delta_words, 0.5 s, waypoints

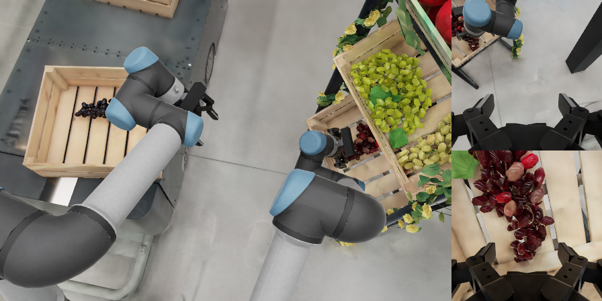R 433 1295 501, 59 78 22, 13 17 -98, 82. L -52 992 441, 55 79 -29, -46 -1 -89, 85. Camera 1788, 0 93 36, 100 0 0

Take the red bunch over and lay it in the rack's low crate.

R left 26 up 33 near 9 tipaway 0 open 1 L right 0 tipaway 0 open 1
